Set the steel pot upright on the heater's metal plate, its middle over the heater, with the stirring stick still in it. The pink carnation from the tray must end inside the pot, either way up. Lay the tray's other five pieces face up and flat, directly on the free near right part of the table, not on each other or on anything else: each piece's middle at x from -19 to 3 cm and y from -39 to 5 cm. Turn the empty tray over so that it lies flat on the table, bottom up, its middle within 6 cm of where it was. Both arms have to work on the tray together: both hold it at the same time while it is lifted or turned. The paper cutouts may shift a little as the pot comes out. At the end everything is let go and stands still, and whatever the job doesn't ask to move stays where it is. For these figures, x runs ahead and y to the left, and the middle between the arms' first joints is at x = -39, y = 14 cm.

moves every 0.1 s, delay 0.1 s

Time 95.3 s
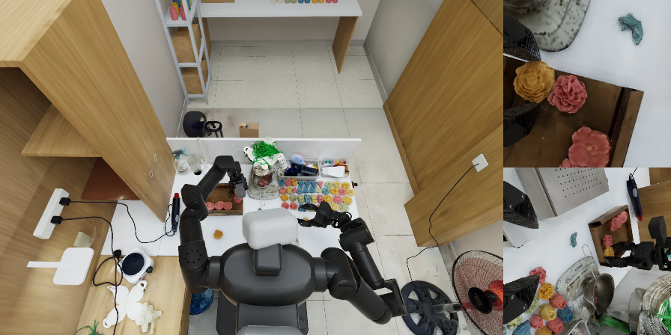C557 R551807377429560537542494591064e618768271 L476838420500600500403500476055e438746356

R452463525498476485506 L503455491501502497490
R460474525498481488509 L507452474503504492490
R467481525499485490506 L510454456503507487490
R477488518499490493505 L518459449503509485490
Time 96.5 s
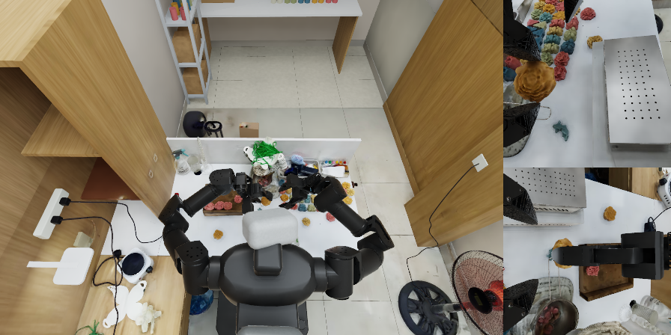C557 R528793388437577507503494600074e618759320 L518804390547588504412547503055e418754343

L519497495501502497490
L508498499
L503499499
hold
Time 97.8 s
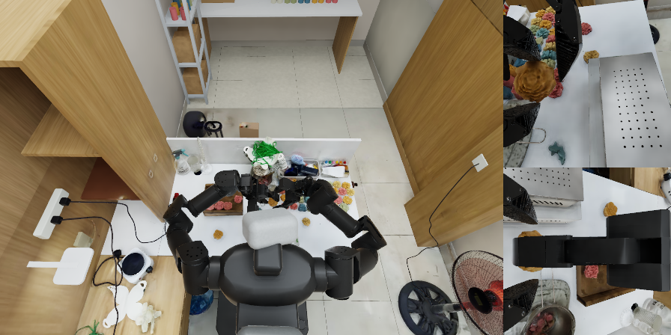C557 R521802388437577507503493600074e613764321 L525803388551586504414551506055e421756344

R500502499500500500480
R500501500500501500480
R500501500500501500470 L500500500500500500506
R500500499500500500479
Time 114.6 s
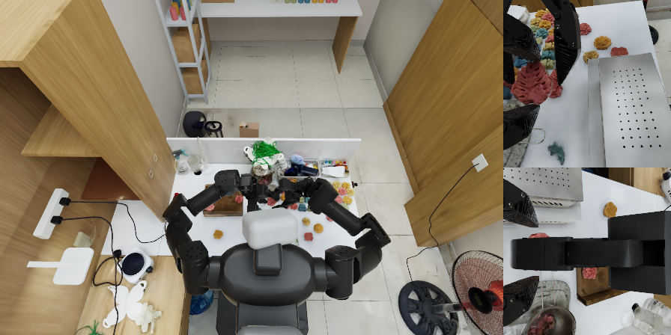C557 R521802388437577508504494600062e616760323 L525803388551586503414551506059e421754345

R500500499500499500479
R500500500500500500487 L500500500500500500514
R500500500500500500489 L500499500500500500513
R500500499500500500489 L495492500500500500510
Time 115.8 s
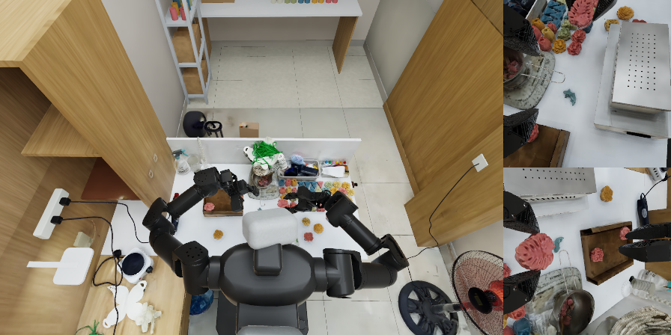C557 R538806387428564527527489596049e627758297 L492800392536593508409537480071e403748335

R564524470502521513490e500487415 L433527507494483512500e482501479
R560531463501519510490e484498420 L435529507494482511500
R554533458501517509490 L434531508494482511500
R548533456501514508490 L435532506494482511500
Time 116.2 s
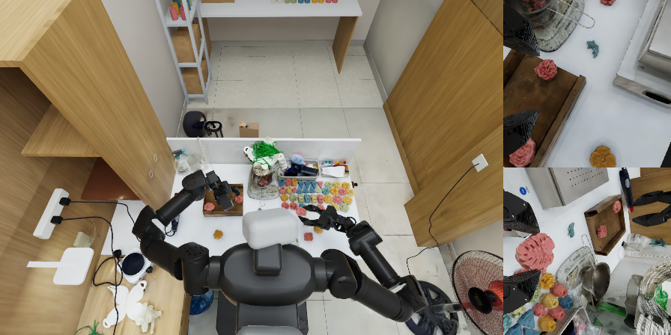C557 R561813376428548550553492584049e628754265 L465811395519598507413520455071e396747327

R546535454500513507490 L436532505494482511500
R544535455500513507490 L446528503495486510500
R543534455501513507490 L455523502496488508500
R535536464500510505490e470518484 L470516501497492505500
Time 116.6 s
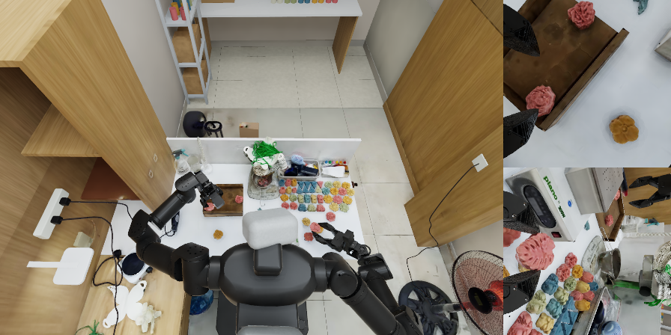C557 R579825359433537564568496574049e618756247 L442822397504600503424505435071e393746324

R527537472500508504490e474523496 L480511500497495503500
R515532488501505503490 L491505499498497502500
R506533496 L497502498
R501522502
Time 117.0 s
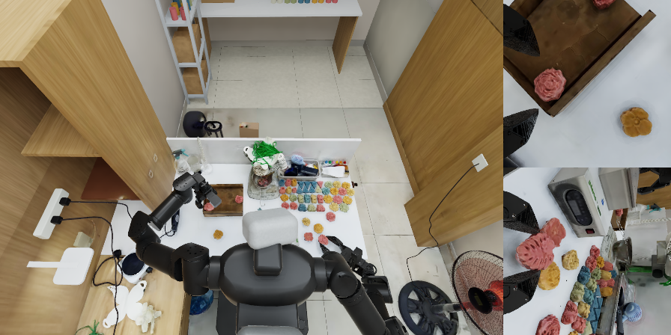C557 R589839349437534570574500567049e609763244 L435826397500600500428500430071e393746324

R500516502
R500508501
R499502501
R499500501
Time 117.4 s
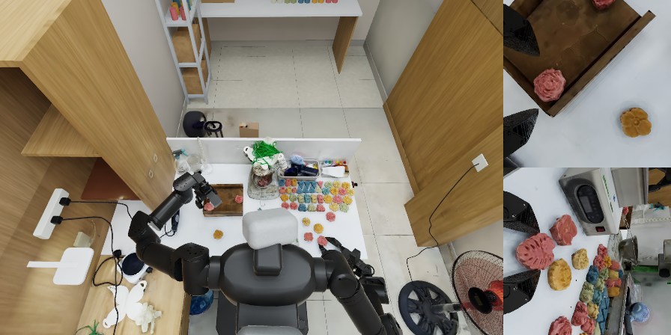C557 R589845350437534570574500567049e607768248 L435826397500600500428500430071e393746324

hold
R500499500500500500514 L500505500500496500500
R500499500500500500506 L500509500500492500500
R500499500500500500515 L500513500500488500500
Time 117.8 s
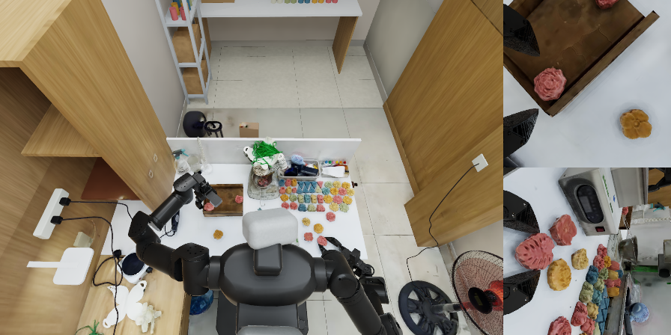C557 R589845350437534570574500567053e607767248 L434827397499600500432499427071e393747323

R500499500500500500511 L501516501500486499500
R501490498500500500508 L502519500500490499500
R503482497 L501519500500495500500
R502468497500499499500 L502516501
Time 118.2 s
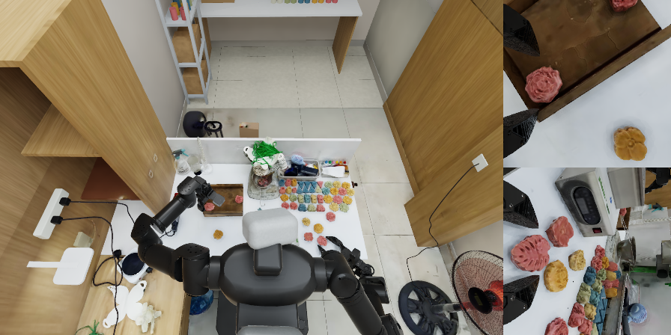C557 R588842350437534570574500567064e608765246 L434834398500600500444500417071e395750323

R499457498500497498500 L503514502
R480454511498491493500 L504511503500500500489
R463458524496485489500 L505509503500500500489
R451456532498481489500e531480519 L503505502500500500489
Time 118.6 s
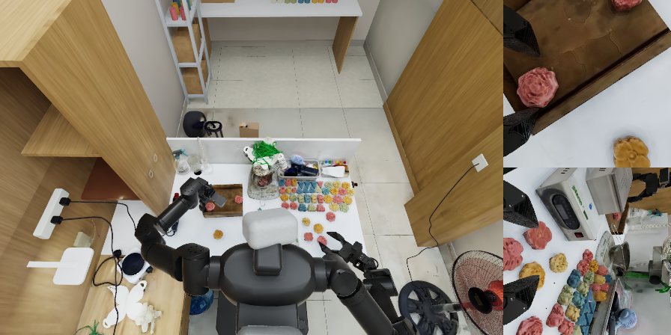C557 R584827353434540564569498572065e616754243 L435838399499600500445500416066e397752324

R450460533497481488500e531489531 L501502501500500499494
R450460535498481488500 L500500501500500499486
R450457537499481488500 L500500501500500500488
R450460536498481489500 L500500502500500500483
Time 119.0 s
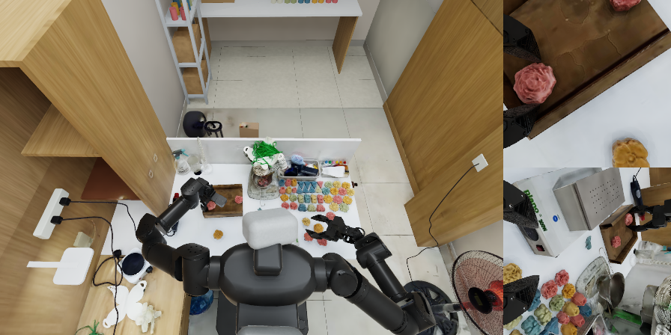C557 R564813365429556542547493588065e629747258 L436839399500600500445500417056e397753324

R451464532498482491500 L500501501500500500485
R471476522500488492500 L500501500500500500485
R477484519500491493506e497511544 L500491500500500500485
R476487516499492494506e489525540 L500491500
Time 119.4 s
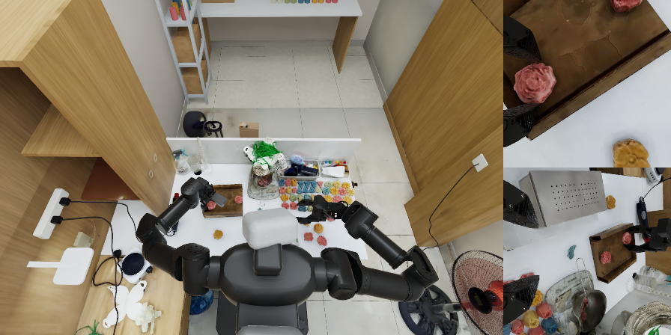C557 R549802375430567526527492596065e637742287 L436839399500600500445500417055e397753324

R464478525500488494505 L500485501
R473482520500491495500 L500487502
R471482522500491496505 L509473502502503498490
R470487522498490494500 L519460498502506497490
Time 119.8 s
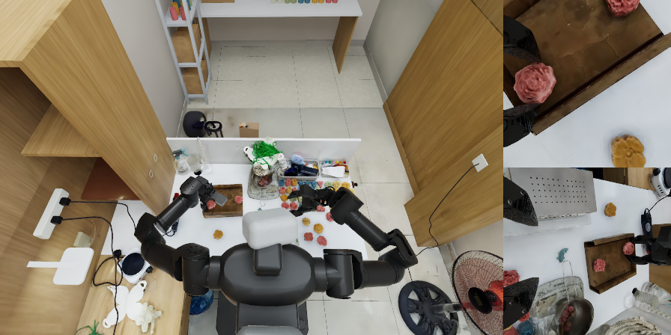C557 R537797382433573515514493599071e630751305 L437834398500600499444500417055e396751324

R473488519500492496505 L542460497505514493490
R483492513500495497500 L560468494507520490490
R495498506499498498500 L567473490507522489490
R498498502 L569473491507522489490
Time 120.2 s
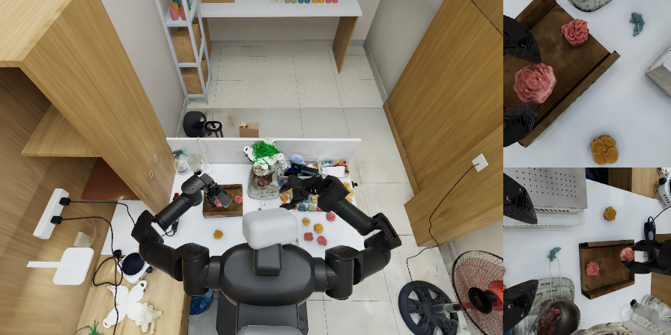C557 R529794387436577507504494600075e623753320 L455821396511599505428512431055e396750325

L569473491507522489490
L569474491507523489490
L569476490507523490490e525514516
L570478490507522489490e529516517
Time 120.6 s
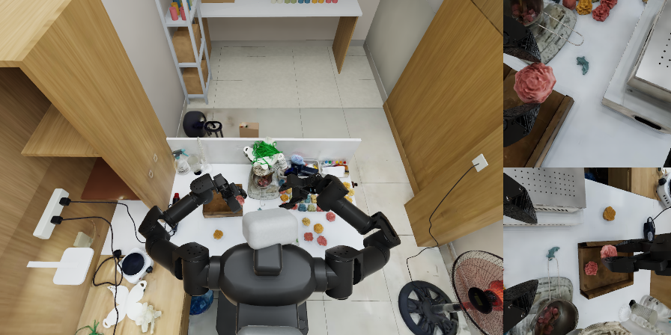C557 R528793388436577507503494600076e622753321 L484811393528595509413530460055e402752330

L570482490507521489490
L568485491507521490490
L559488492505519491490
L549491494504515493490
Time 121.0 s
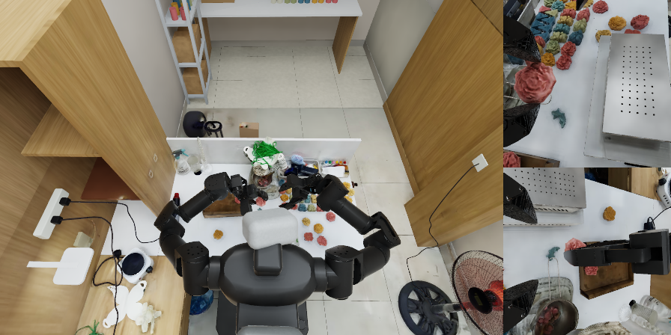C557 R528793388437577507503494600076e622753321 L512805389545589506411546492055e414757338

L531495498503509496490
L521496497502506497490
L508498500502503499490
L502498501
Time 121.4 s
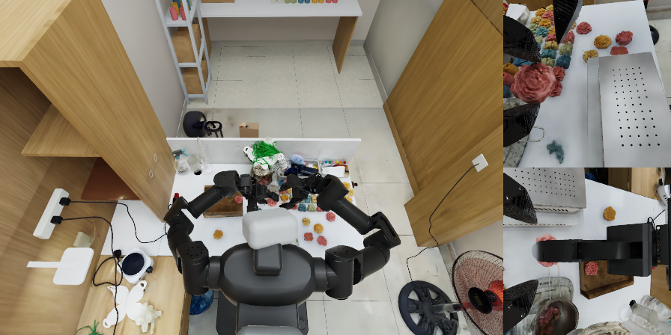C557 R528793388437577507503494600076e622753321 L525803388551586503414551505055e422758343

L500498502
L500498502
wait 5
R495506501
R491511501
R484517501
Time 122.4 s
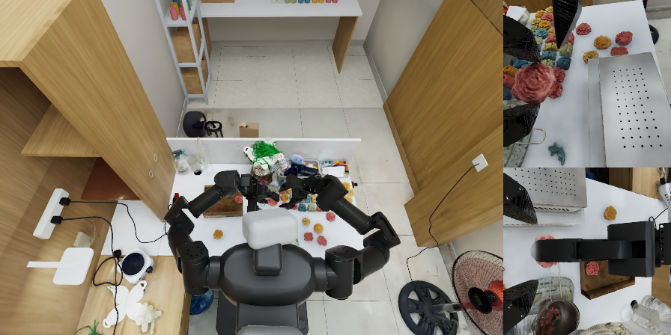C557 R528795388437577507504494600076e621754322 L525803388551586504414551506055e422757343

R481521501
R484518499
R489512500
R494506501
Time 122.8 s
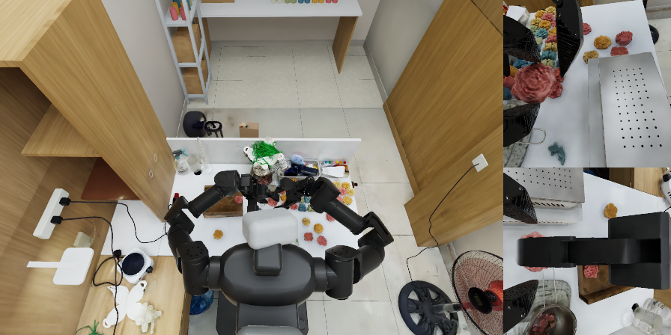C557 R522802388437577507503494600076e618757323 L525803388551586504414551506055e422757343

R497502500
R498501500500500500479
R498501500500500500479
R499500500500500500469 L500500500500500500506
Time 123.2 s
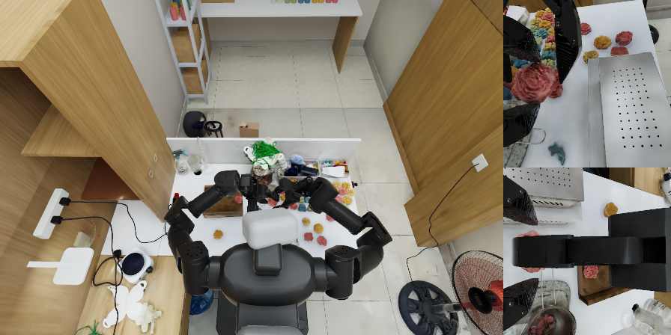C557 R521803388437577507503494600067e617758323 L525803388551586504414551506055e422757343

R500500500500500500479
R500500500500500500483 L500499500500500500514
R500500500500500500483 L500499500500500500513
R500500500500500500483 L495492499500500500510
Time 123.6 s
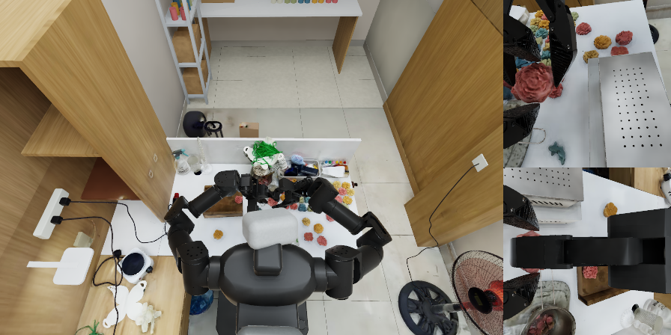C557 R521803388437577507503494600058e617758323 L525803388551586504414551506060e422757343

L490485499
R506506500501501501490 L476480504500498502500
R513513499501502501490 L464479507499497505500
R532513495502510506490 L448494514499494510500
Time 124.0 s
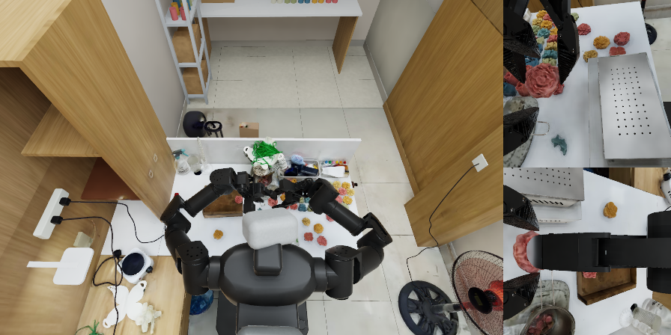C557 R522804388436576508504493600058e619758319 L518797388549587503413549505067e418755343

R545508491503517511490 L438509520498491515500
R562511485503522513490 L437523522497490517500
R564512482504522515490e526478413 L441529523497490518500
R545513485501514508490e512486444 L466520513498494511500
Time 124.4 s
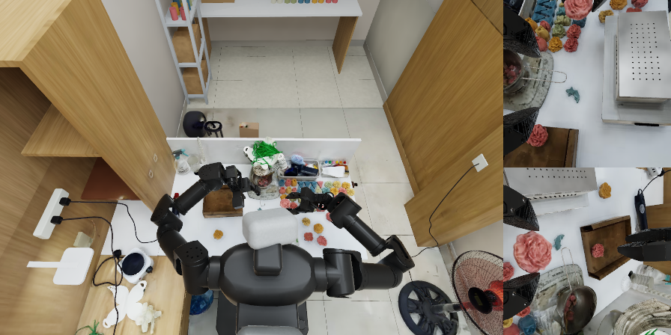C557 R540806387428563529530489595058e630754296 L494801395529596504405529493067e412750342

R546517481501514507490 L476527515498494510500
R557515478504517511490 L470542523497492515500
R568531467500516509490 L474547521496492515500
R565534464500514507490 L485540517497493512500
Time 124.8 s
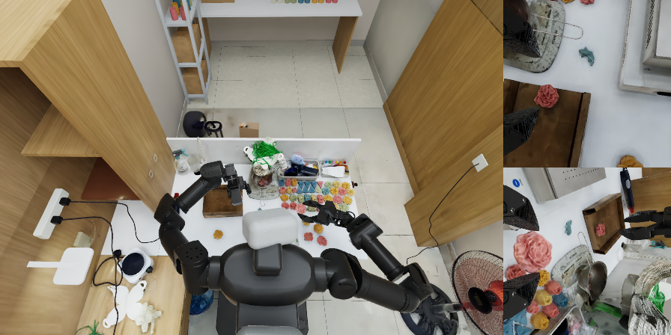C557 R561811380427549548550491586058e633749273 L481815403510599503402510481067e415750344

R561531465501512507490e474514452 L492527511498496507500
R560531465501511507490e472518462 L495517506498498504500e510495507
R561529468501512506490 L497508504e503493505
R561528468501512506490 L499503501
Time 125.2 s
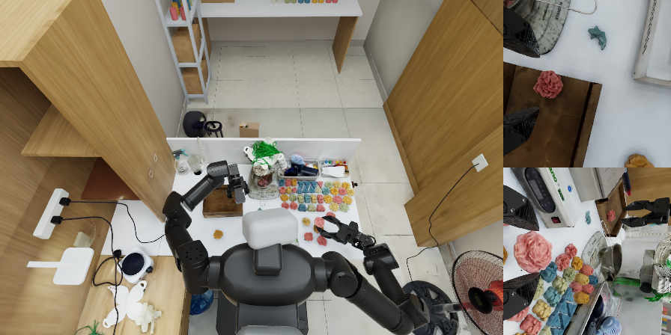C557 R586823367431541560564496577058e625753255 L477825407501600500403501476067e421750347

R552530472502510506490
R544533478502509505490e478531506
R525533490501505503490
R512533499500503501490
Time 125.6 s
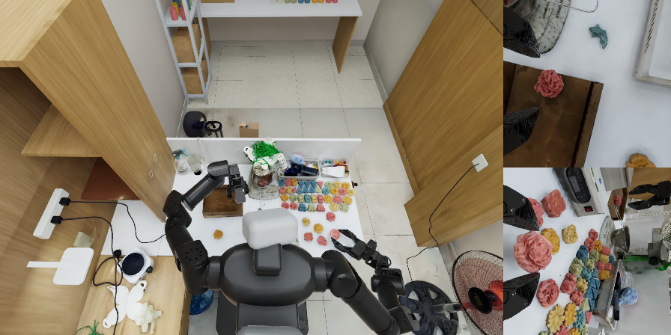C557 R606836356436535569573500568058e617762254 L477825407500600500403500476067e421749348

R503523504
R500516503 Le497493502
R500507502 Le497493502
R500501502 L496500501
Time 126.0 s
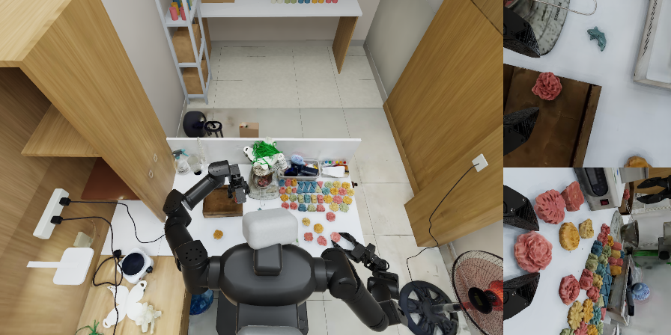C557 R608845356437534570575500567058e613770260 L478825407501600500403501476067e421748348

R499499502
R499499502
R499498501
R499498501
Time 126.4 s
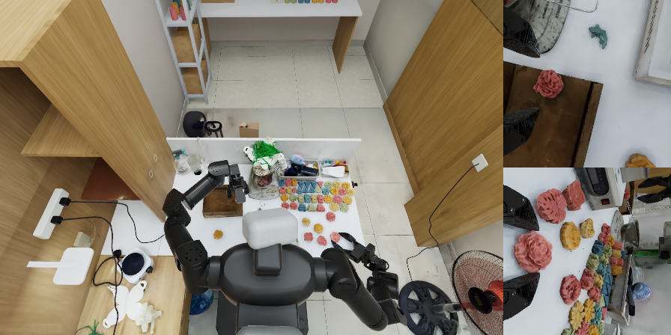C557 R608845356437534570575500567058e613770260 L477825407500600500403500476067e421748348

hold
hold
hold
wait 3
R501500500500500500514 L499507500
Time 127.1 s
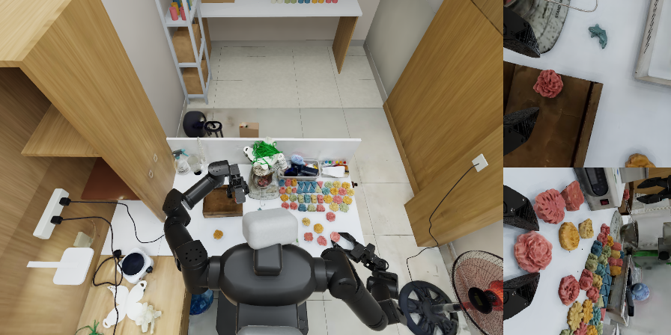C557 R607845356437534570574500567058e613770260 L477825407500600500403500476067e421748349

R501499500500500500506 L498515500
R500499500500500500515 L497524499
R500499500500500500511 L499529497
R502490499500500500509 L499524497
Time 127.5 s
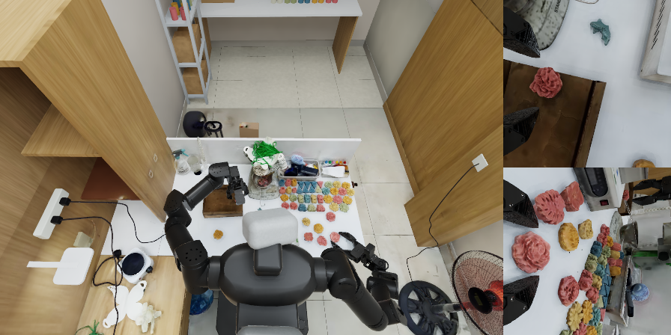C557 R607845356437534570574500567068e613769259 L476831408501600501403501476067e421749348

R503481497 L500517497
R499466499500501499500 L500509499500500501493
R494456501499502499500 L501504498500500501493
R471460515497505499500 L501502499500500500478
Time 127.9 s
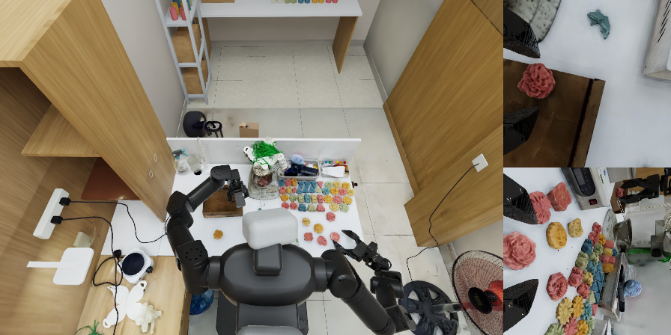C557 R608837357439534571576500565074e616764254 L476837408500600500403500476066e423751348

R451470528495509498500 L500501499500501500481
R437472533496508499500e493489481 L500501499500500500473
R439473535496509499500e491502491 L500501499500500500481
R441471538497510499500 L500493499500500500484
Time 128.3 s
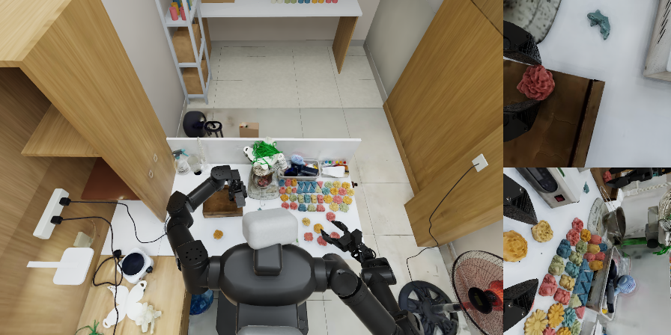C557 R589824368451542576585502553074e617754245 L476837408500600500403500475047e423751348

R438472538497509499500 L500484499500500500484
R437472539497509499500 L499469496500500500484
R436471541497509499500 L498457493500499499490
R434475542498509500500e466560551 L494455476501497499490
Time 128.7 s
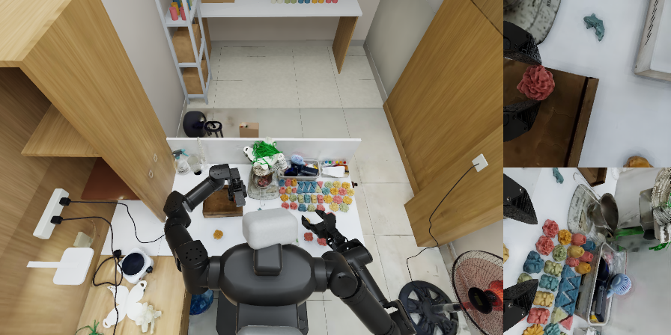C557 R567817382467551580593502537074e613763252 L476829405499600499403499475047e419749346

R432479543498509500500e445565560 L489457460502495500490
R431487543498510500493 L487461448501495499490
R430491543499510500493 L488461446500495499490
R431503538497509500488 L487462448500496500490
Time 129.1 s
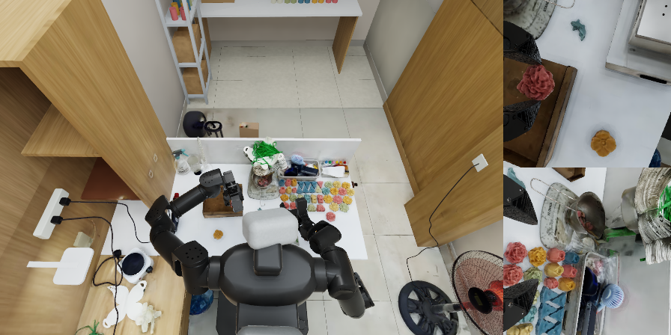C557 R542813397483556581598500520072e592785274 L472812388500600500406499467047e404746337

R431508536496509500491 L487463450501496500490e466475475
R442509530496508500491 L489469458501496500490e472474479
R450508524497506500494e470497541 L490474466501497500490
R470506516498504499495e494496534 L493483477
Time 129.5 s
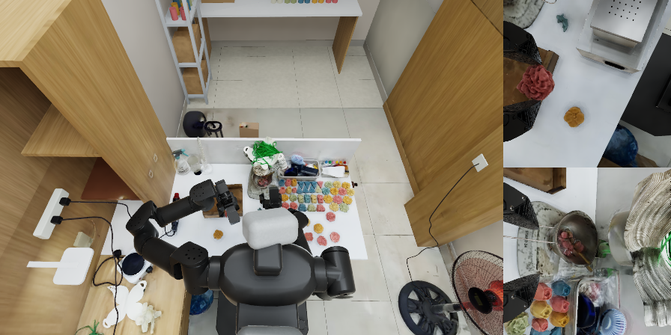C557 R519816408493560580600500508061e565791290 L468800371500600500408500461047e393739328

R481504511498501499500 L495489487
R493502506 L498494494
R496499502 L500497498e498493500
Le499494501
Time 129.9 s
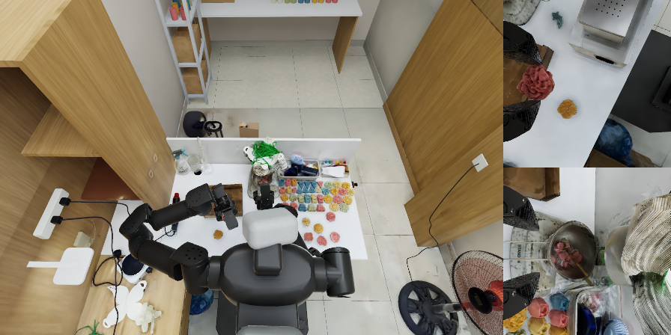C557 R511818413498562578600500503057e563790300 L466795364500600500408500460047e389736325

hold
hold
hold
R499507504
R499515508501501500500
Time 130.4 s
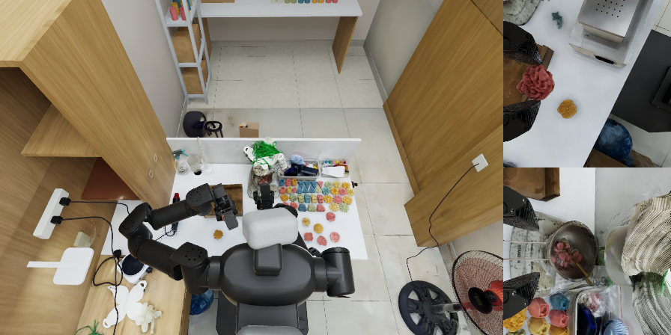C557 R511818413498562578600500503057e563790300 L466795364500600500408500460047e389734325

R500525512500502499500
R500532515499502499500e510497516
R500526518500501499493e513495521 Le498490501
R504519518500500498493 Le498489502
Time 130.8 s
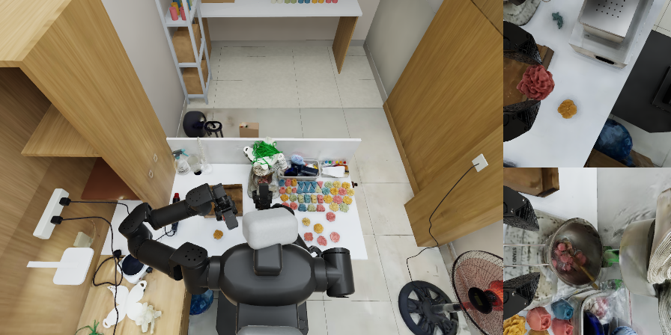C557 R510828419499562578600501500056e564789304 L467795364500600500408500460047e389734325

R501512515500500500491 L498500501
R501509512500500500494
R500505506500500500494e512495515
R500501502e517495514
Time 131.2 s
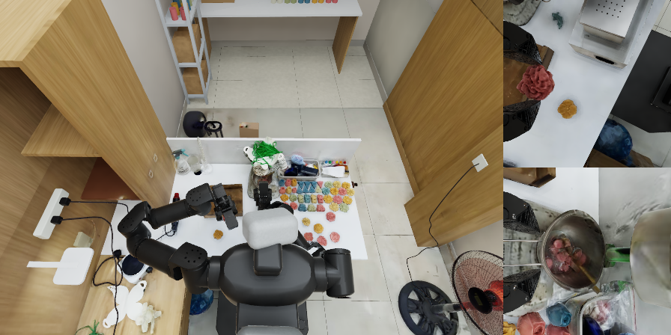C557 R510833424500562578600501500047e565788309 L466795364500600500408500460047e389732325

R502501502501499498477 Le499490501
R501501501500500499478 Le499489501
R501501500500500499469
R501500500500500500479e513495510
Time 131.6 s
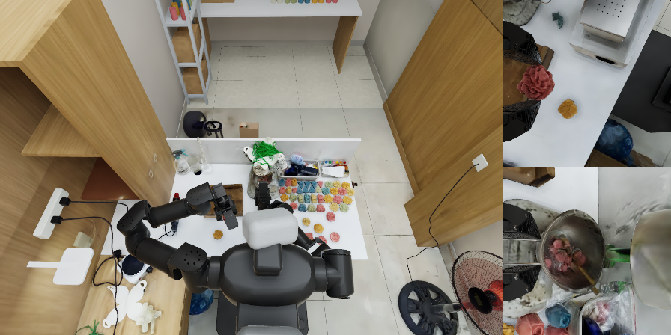C557 R510833424500562579600500500030e569786312 L466795364500600500408500460047e389729326

R501492498500499500479e518494511
R503483497501498498479
R504478486501489501490
R506478477500479502490
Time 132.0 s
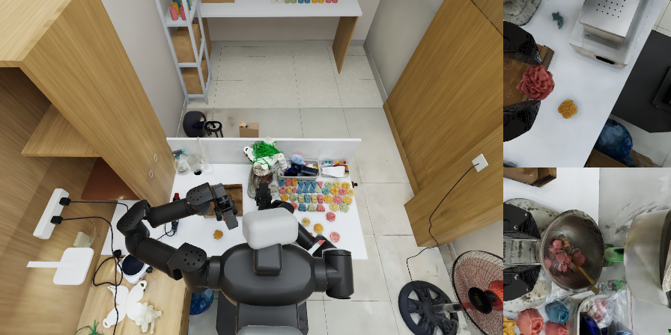C557 R510830422496562578600499505030e576785314 L466795364500600500408500460047e389729326

R516485470500474500490 Le499491501
R515486467501471500490 Le499490501
R517487465501470500490
R516487465501469500490
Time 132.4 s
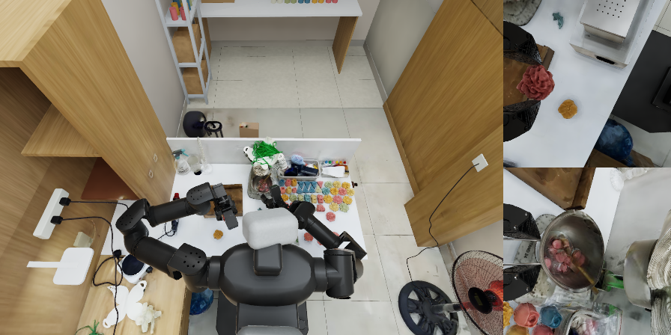C557 R515824410465562570590500544030e601777311 L466795364500600500408500460047e388727326

R519480466501470500490
R520474465501470500490
R521461468501473500490
R523452471501476500490
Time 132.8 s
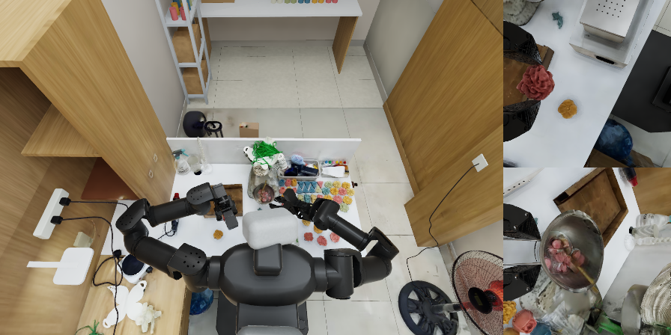C557 R523816394437563546560501580030e624759308 L466795364500600500408500460047e388727326

R521446473502479501490e528455487 Le499492501
R519447472502482500490e523458484 Le499492501
R508462460501488501490 L506497498500499500490
R499477449501493501490 L515496496
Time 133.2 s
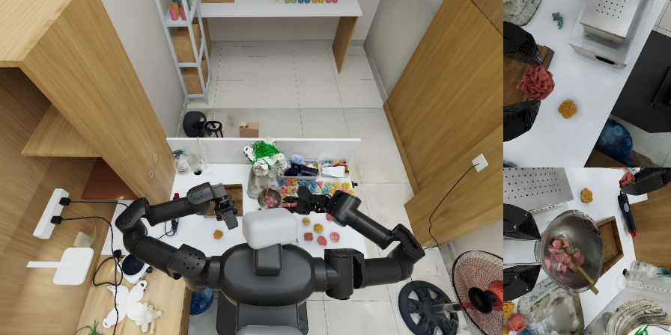C557 R531797381427563526533499594029e636740303 L467794364500600500409500459047e389725328

R492493440499497501490 L532491492499501499490
R489500440 L542487490498501498490
R490508450 L555483488499502498490
R492514461497500501490 L561481487499501498490
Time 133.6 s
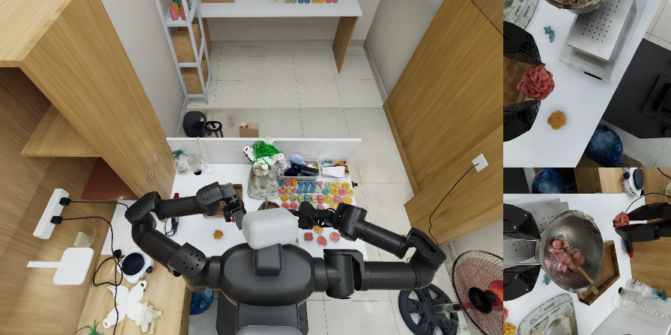C557 R530794359426562524529497596029e641724295 L480791361502600498409500458047e397726337

R496517480 L565485484498502498490e556489544
R497516492498501502490 L563489485498502498490e559485539
R498510499499502502490 L552496490
R498506499499502502490 L542502492500501500490
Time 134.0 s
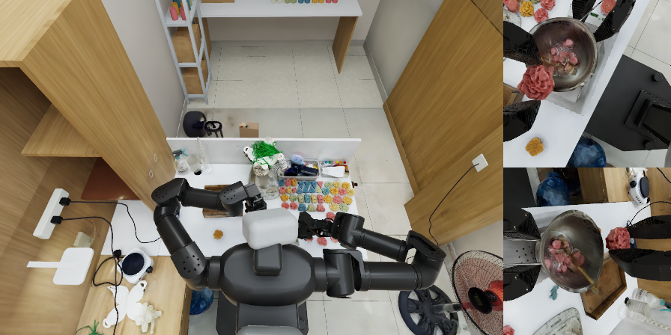C557 R529800352426563523528498596029e642723293 L503785356505600494409502458047e416725353

R499503499 L527504495
R501502499 L516504497e518485507
L506503500e507485504
L499501504
